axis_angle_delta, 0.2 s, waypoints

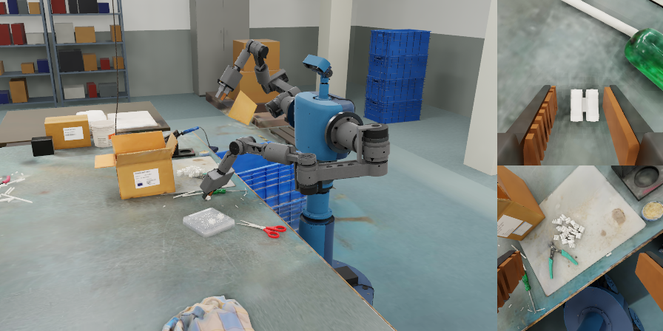R 299 -497 348, 55 1 -83, -55 -74 -38, 68. L 491 -71 21, 29 -47 -83, -85 -52 0, 28. Camera 942 1678 811, -32 -88 -34, -94 34 0

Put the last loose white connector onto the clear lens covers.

right position: 0.0 0.0 0.0
left position: 0.0 -0.1 -0.2; rotation: -0.02 0.29 -0.96 0.1; gripper: 0.0
